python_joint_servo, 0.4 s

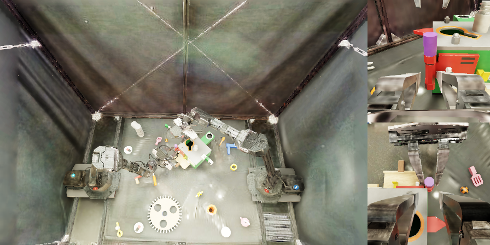R joints -35 31 -25 31 78 -84, 207 28 157, -36 36 -86, 71 70 0, 27. L joints 6 22 48 -46 -61 15, 182 57 65, 70 -66 -27, -69 -72 -1, 22. Camera -223 0 1250, 44 0 -90, 2 -100 1
right.servo_j([-0.610, 0.549, -0.429, 0.541, 1.359, -1.463])
right.gripper.move(0.027)
left.servo_j([0.096, 0.386, 0.845, -0.804, -1.062, 0.257])
left.gripper.move(0.022)

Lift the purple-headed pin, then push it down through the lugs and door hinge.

left.servo_j([0.078, 0.360, 0.873, -0.814, -1.077, 0.256])
